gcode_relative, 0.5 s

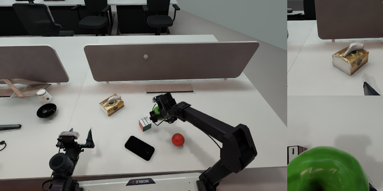R 364 -126 123, 52 19 -83, 34 -94 0, 79. L 248 285 173, 100 -8 -5, -8 -100 -2, 88. Camera -111 -1 820, 67 -4 -74, -6 -100 1

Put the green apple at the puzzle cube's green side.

T1 G91 G1 X-45.8 Y27.4 Z-3.8 A0.3 B0.1 C3.0 S68.5
